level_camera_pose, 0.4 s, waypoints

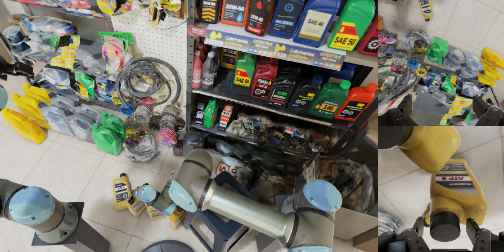R -305 1412 543, -38 87 33, -65 0 -76, 65. L -578 610 646, 0 87 49, -100 3 -4, 88. Camera 1635, 0 81 59, 100 0 0
R424853386462587533435500424065 L355652412500587549400503496088

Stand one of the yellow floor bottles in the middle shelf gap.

R424853386462587533435500424025
